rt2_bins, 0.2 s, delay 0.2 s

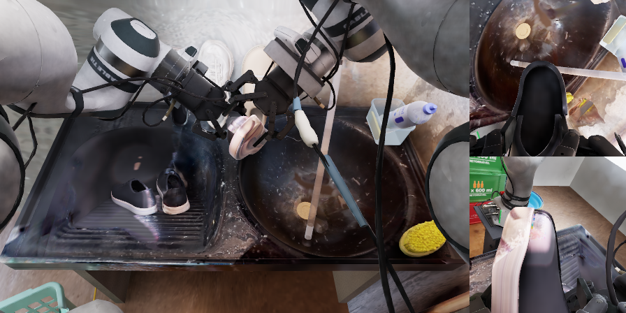R 420 -14 243, -48 69 -54, 60 71 38, 86. L 472 -23 190, -26 -77 -58, 51 -62 60, 54. Camera -2 7 707, 61 -2 -79, -1 -100 2

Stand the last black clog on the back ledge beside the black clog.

0 128 128 128 128 128 128 1 129 127 128 128 126 128 213
